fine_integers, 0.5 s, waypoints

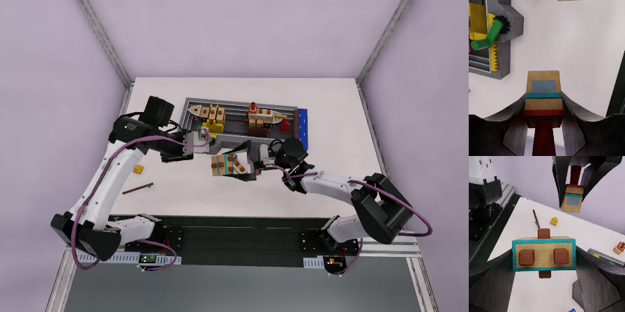R 183 48 236, -13 99 9, 92 9 37, 63. L 224 191 233, 25 -45 -86, -96 -4 -26, 31. Camera -168 6 935, 48 2 -88, 2 -100 -2
18340,4828,23593,-8351,-14372,-14396,6320,22386,19112,23262,20298,-20777,7763,3106

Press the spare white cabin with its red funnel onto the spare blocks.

18401,4832,23611,-8375,-14357,-14427,2209,17689,13325,28787,18729,-19655,10881,0
